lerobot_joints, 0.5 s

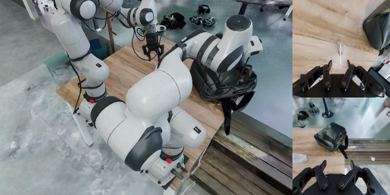R joints -6 -63 -4 -159 -1 124 -9, 350 -334 395, 48 -3 -88, -1 -100 3, 89. L joints -1 -12 -7 -143 -24 121 -12, 394 148 194, -16 -30 -94, 34 -91 23, 60. Camera -417 -476 1004, 50 43 -76, 65 -76 -1
{"right_j1.pos": -6.3, "right_j2.pos": -63.3, "right_j3.pos": -4.5, "right_j4.pos": -158.9, "right_j5.pos": -1.3, "right_j6.pos": 123.9, "right_j7.pos": -8.8, "right_grip.pos": 99, "left_j1.pos": -0.8, "left_j2.pos": -12.3, "left_j3.pos": -6.8, "left_j4.pos": -143.4, "left_j5.pos": -23.8, "left_j6.pos": 120.7, "left_j7.pos": -12.0, "left_grip.pos": 67}

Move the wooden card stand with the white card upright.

{"right_j1.pos": -6.3, "right_j2.pos": -63.3, "right_j3.pos": -4.5, "right_j4.pos": -158.9, "right_j5.pos": -1.3, "right_j6.pos": 123.9, "right_j7.pos": -8.8, "right_grip.pos": 99, "left_j1.pos": -0.8, "left_j2.pos": -12.1, "left_j3.pos": -6.8, "left_j4.pos": -143.5, "left_j5.pos": -23.8, "left_j6.pos": 121.0, "left_j7.pos": -11.9, "left_grip.pos": 67}
